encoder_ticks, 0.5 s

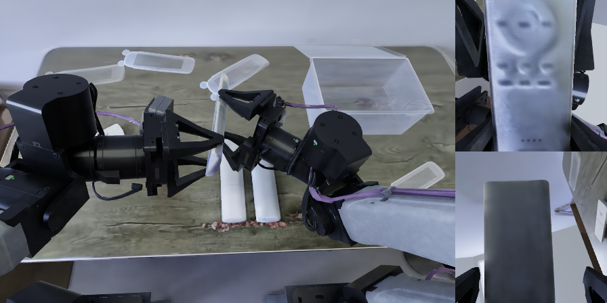R joints 23 82 16 64 -30 107, 295 -13 193, 60 80 -4, -27 15 -95, 80. L joints -18 60 28 7 63 -79, 207 7 227, 12 -97 -20, 23 -16 96, 52. Camera 34 0 557, 47 -5 -88, -4 -100 3
2309,2983,2227,2771,1708,3261,80,1846,2730,2366,2128,2761,1145,52

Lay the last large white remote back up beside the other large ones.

2312,2979,2234,2781,1718,3259,76,1846,2730,2366,2128,2761,1145,37
